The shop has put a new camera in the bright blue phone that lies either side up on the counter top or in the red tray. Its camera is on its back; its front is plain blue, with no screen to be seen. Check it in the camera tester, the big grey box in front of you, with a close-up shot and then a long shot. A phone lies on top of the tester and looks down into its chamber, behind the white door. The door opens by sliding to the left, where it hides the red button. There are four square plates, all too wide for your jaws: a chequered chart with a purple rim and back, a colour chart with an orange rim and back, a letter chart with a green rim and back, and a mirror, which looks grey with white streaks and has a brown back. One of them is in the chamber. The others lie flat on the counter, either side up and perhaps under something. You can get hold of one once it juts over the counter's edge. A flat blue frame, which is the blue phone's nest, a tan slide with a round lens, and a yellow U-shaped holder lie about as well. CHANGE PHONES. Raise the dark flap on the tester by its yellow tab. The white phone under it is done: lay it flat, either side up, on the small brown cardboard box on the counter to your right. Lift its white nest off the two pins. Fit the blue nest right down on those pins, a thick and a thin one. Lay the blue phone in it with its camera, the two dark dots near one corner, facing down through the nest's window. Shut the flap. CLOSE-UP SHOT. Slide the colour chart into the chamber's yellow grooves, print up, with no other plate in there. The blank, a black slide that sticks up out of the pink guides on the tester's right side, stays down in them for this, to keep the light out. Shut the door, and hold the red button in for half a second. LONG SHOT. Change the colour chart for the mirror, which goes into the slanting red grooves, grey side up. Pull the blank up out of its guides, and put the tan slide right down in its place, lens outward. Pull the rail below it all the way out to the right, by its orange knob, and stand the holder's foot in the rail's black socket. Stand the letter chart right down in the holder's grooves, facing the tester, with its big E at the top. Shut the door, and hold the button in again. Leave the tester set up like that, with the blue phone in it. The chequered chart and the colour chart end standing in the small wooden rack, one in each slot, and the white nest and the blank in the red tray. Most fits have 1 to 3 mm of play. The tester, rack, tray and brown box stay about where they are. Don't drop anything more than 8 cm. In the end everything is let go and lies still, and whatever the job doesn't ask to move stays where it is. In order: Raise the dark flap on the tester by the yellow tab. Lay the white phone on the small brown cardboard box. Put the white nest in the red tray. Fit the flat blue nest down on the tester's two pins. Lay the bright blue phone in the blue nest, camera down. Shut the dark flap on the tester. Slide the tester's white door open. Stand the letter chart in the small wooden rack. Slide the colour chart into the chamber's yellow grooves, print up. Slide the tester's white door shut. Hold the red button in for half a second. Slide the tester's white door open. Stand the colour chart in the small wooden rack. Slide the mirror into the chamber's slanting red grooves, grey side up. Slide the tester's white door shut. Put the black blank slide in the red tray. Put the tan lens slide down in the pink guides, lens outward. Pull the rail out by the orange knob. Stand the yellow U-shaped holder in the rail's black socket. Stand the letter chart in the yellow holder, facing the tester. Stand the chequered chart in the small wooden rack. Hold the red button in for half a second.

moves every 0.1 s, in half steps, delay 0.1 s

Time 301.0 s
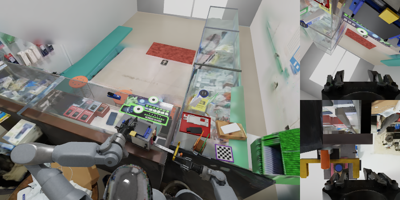C548 R543775363410501543457499410033e611741245 L476704396526533591412547508055e367672325

R511498493
R525498487
R533502486
R529502488
R523502491e492502487
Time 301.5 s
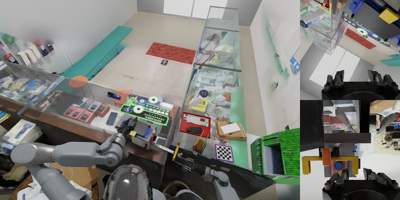C548 R547775360409501542458500409033e611740244 L476704396526533591412547508055e367672325

R519502492e493504489
R514502496
R510502497500502500487
R509502495500502500487
R511502493500500500490
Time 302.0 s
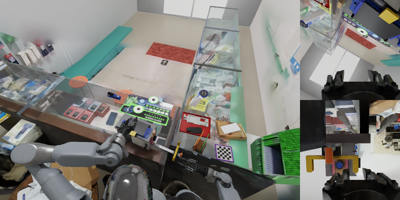C548 R550775359410501543457500410023e610740242 L476704396526533591412547508055e367672325

R511500495
R511500495
R509500495
R506502497
hold
